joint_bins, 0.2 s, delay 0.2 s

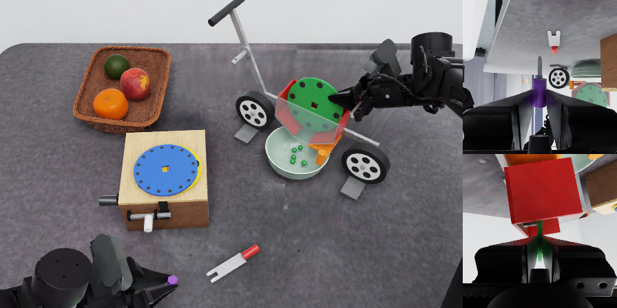R joints -6 109 86 -31 -51 -37, 470 -207 183, 41 75 -52, -81 56 16, 5. L joints -55 28 5 -4 6 4, 124 90 107, 39 -80 -46, 90 44 -1, 14. Camera -138 0 753, 63 -1 -78, 0 -100 1

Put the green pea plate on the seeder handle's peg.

128 128 128 128 128 128 0 128 128 128 128 128 128 0
